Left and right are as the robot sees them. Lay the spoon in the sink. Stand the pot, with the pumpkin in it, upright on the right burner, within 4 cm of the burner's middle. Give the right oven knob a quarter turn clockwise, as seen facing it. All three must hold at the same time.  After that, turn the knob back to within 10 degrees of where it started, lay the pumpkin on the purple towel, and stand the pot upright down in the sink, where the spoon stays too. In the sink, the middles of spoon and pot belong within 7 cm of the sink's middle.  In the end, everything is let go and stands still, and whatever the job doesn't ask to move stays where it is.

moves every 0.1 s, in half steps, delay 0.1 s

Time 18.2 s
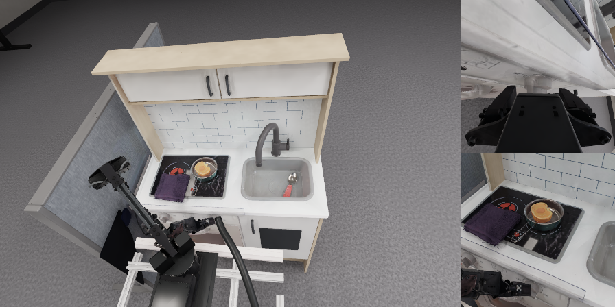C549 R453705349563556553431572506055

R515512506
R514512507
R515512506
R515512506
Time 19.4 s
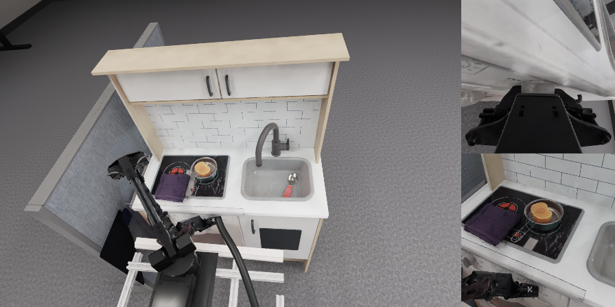C549 R457708351563556553431572507041

R500502500498500499489
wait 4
R500498500503502514490
R501496498504502529490
R501498498505502544490
R499500497504502553490
R501500496504502553490
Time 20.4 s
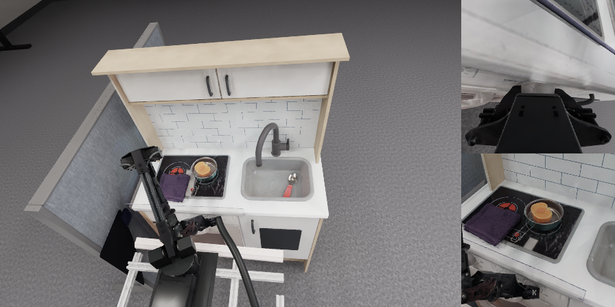C549 R457709351549568555416554508041

R503498497503502550490
R504498495503504550490
R503500497504506553490
R507500498504506553490
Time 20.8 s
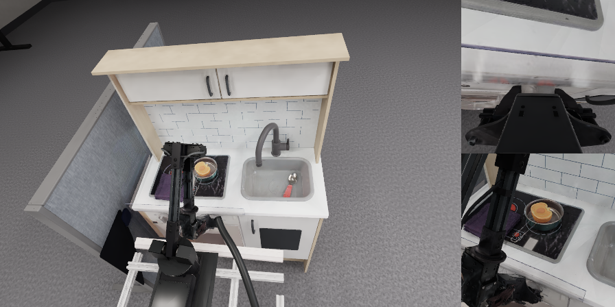C549 R456709352520579558402518510041

R508500501507506551490
R506500500505504551490
R506500500503502550490
R505502498503502550490
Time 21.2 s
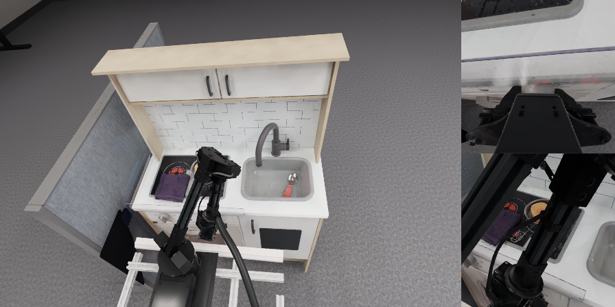C549 R456709352488578561403478510041

R500504496502502552490
R499500497505502551490
R500500500507502551490
R500500500504502540490
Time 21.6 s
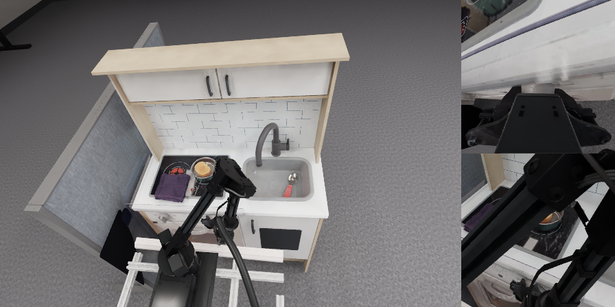C549 R455708352459566563419442508041

R498502499502500529490
R498502499501500515490
hold
R498502499500500500514
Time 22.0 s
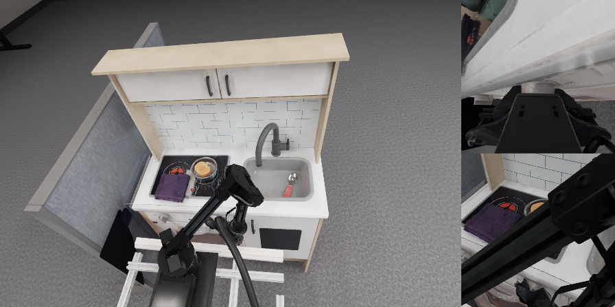C549 R455708352449557565430429507041

R498502499500498500506
hold
hold
hold
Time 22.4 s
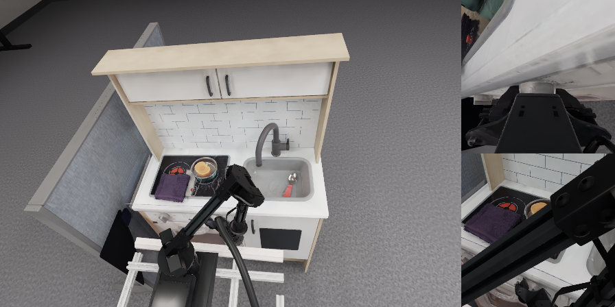C549 R455709352449556565430429507047

hold
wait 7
R500500500500500500483
R500500500500500500483
R501500503500500500489
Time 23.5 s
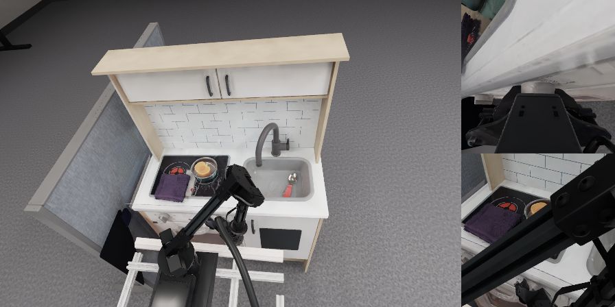C549 R454709352448556565430428506041

R500500500500500500489
R500500500500502500489
R500500500498500482490
R500500500495498466490
R501502498492498452490
R501504498490498445490
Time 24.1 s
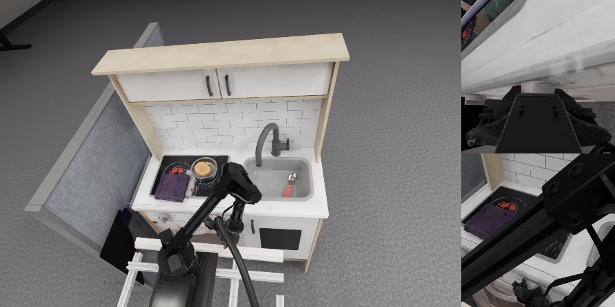C549 R455709352458564565420440507041

R503502499492500446490
R500500500493500449490
R497502497493500450490
R494504493490500452490
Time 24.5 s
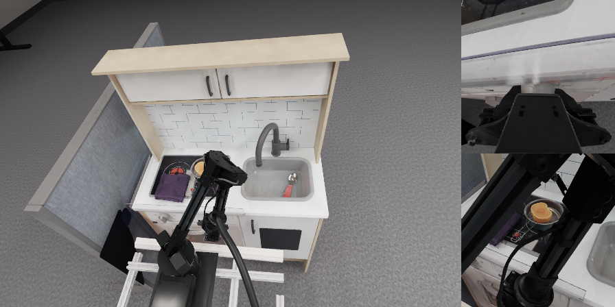C549 R455709351487578561403476509041

R494504493488498451490
R497502497492496448490
R496502499493496449490
R498502499493496449490
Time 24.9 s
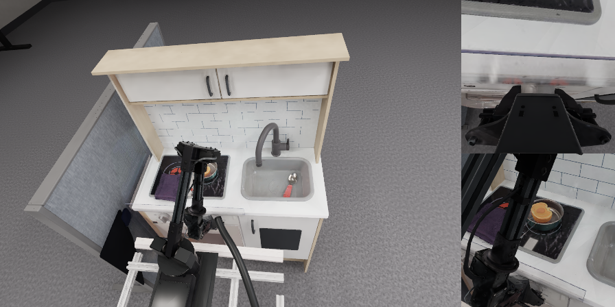C549 R456709351518580557402515509041

R496502500493496449490
R496502499492498448490
R497502501492496448490
R497500503493496449490
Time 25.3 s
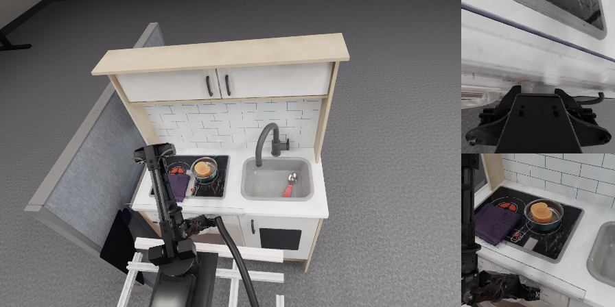C549 R457709351547570554414551508041

R495500502496496460490
R496502500499498474490
R497502501499498487490
hold
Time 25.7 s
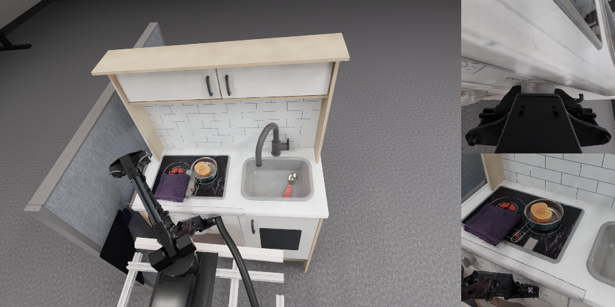C549 R457708351563558552430571506041

R501502498500500500515
R501502498500502500515
R500502500498500499511
hold
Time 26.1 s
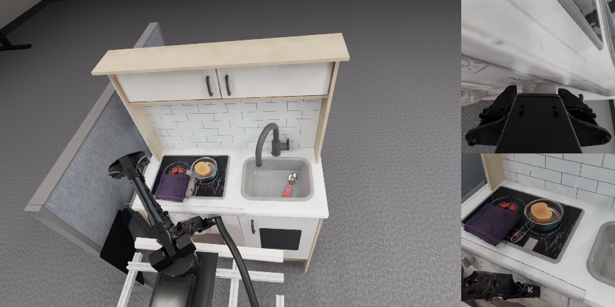C549 R457709351563557552430571506054

hold
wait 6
R488486491
R478472483
R467476490501500515500
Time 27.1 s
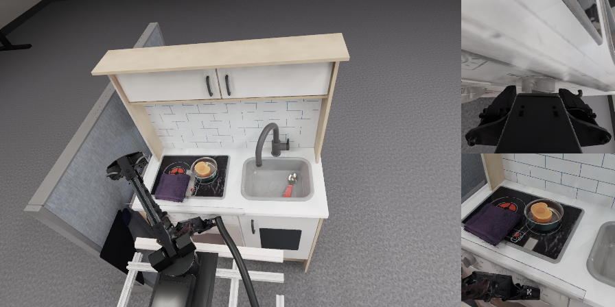C549 R457708350565557550431572508055

R470486493499506532500
R477486494494514551500
R479484494490518567500
R486464491492522574500
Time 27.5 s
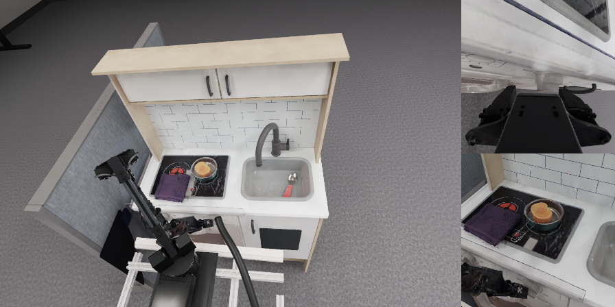C549 R450706347548576544414551505055

R493448485490522573500
R504438489493518553500
R515434493494512534500
R514430497491504520500
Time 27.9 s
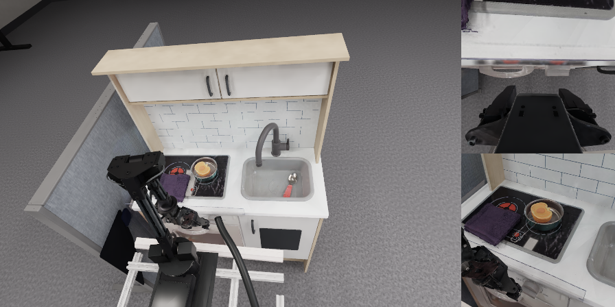C549 R446698343511596527401508510055

R516428504490502511500
R520424509487496500500
R517422506484492498500
R513430522484480498500
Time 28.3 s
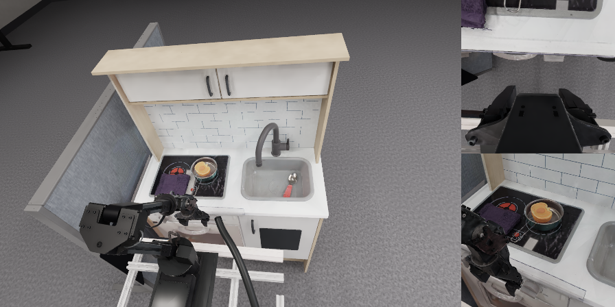C549 R448684340501599510400500505055

R508438537485474501500
R504462565490466498500
R500484587496460499500
R496502592496460499500
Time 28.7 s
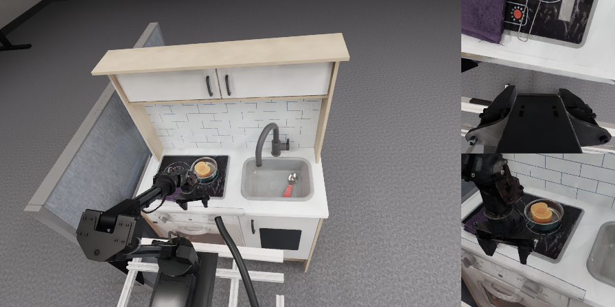C549 R449673350500600504401500488055

R496508592496462499500
R495512607496456499500
R495514624496450499500
R494516615496454499500
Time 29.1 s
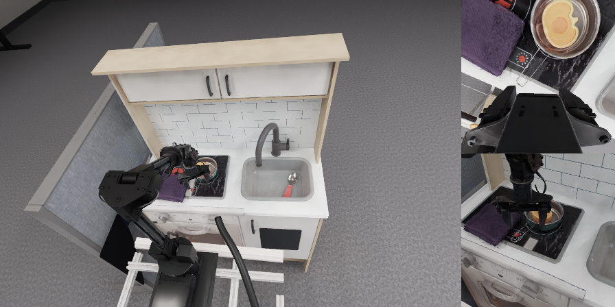C549 R449673371500600503409501459055

R495514600498460499500
R496512569498470499500
R497510548498480499500
R498506523498490499500
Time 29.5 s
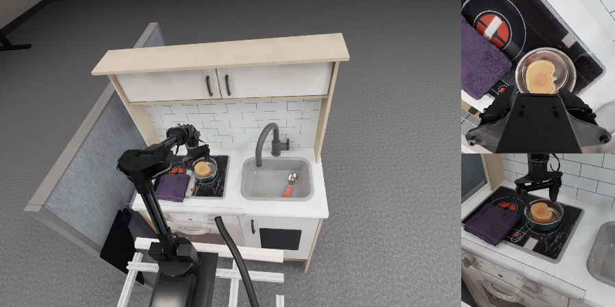C549 R449674390499600502421501438055

R497504508
hold
hold
hold
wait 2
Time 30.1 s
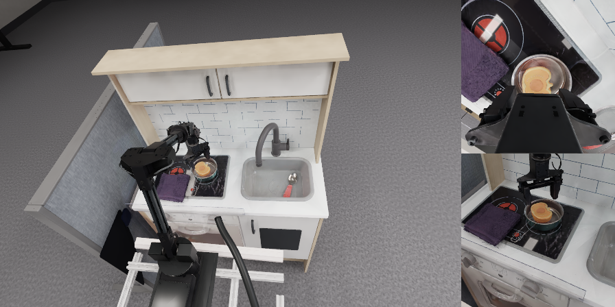C549 R449674391499600502423501436055

hold
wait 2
R504522500
R509544499
R506550500
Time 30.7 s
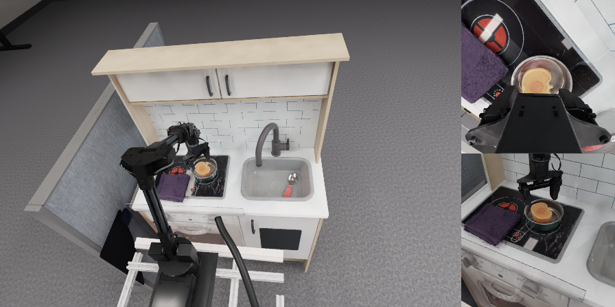C549 R448676392499600502424501435055

R505548498
R503540497
R503536499
R503520499
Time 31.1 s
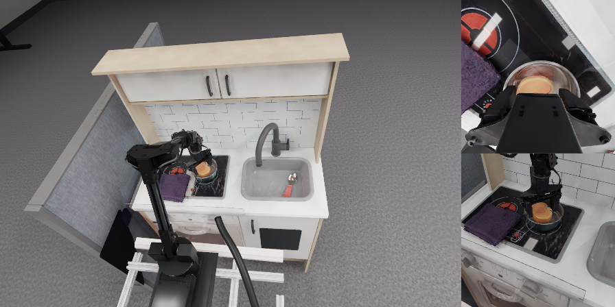C549 R449685392500600502424501435055

R503508499
R504502500500502500460
R504502500500502500460
R504502500500502500460
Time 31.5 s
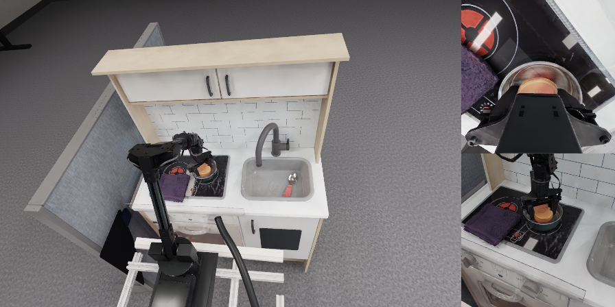C549 R449687392500600501424501435046

R503502499500502500460
R503500499500502500460
R503500499500500500460
hold
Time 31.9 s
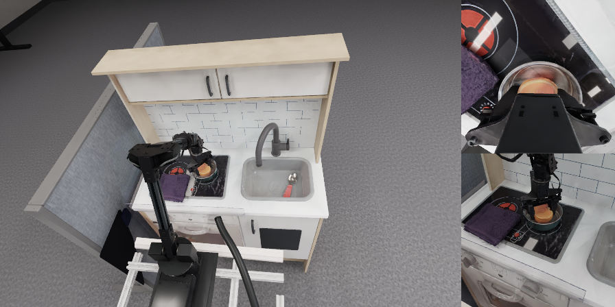C549 R449687392500600501424500435045

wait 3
R499472504503500499490
R502444507
R502422505503502499490
R502406507504504500490
R484430498504514500490
R466462488504524500490
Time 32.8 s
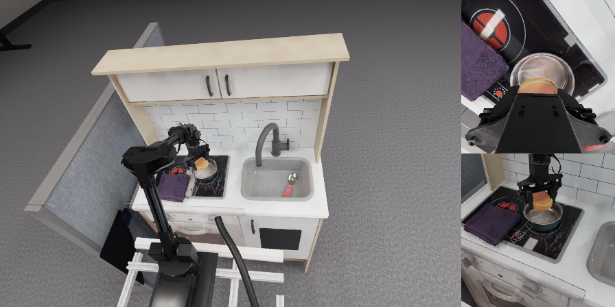C549 R449675391500600499423499436045

R439486473504544501490
R415496464504558501490
R403498462504560501490
R399500461503560503490
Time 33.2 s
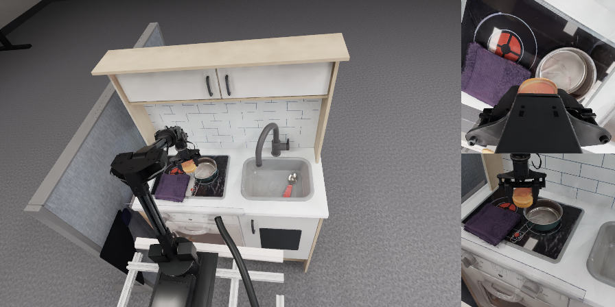C549 R437674385500600500404500471045

R414504466503548503490
R431506473504536501490
R456534482502522501490
R473560488497510501490
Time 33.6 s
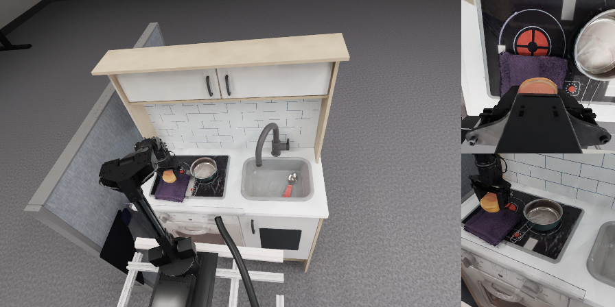C549 R423676379500600502400500505045

R488550493497506501490
R496542492
R496516499500502500514
R496504499498502499512
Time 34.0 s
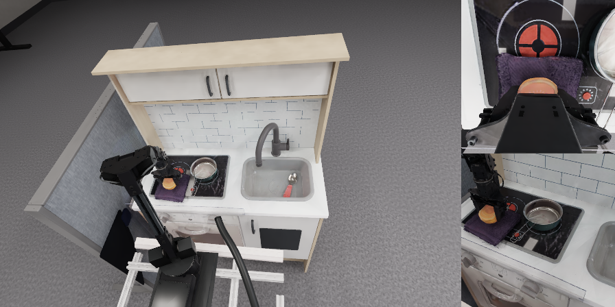C549 R421685378500600502400500507045

R496498500499502502510
R494498500
R496498500
hold
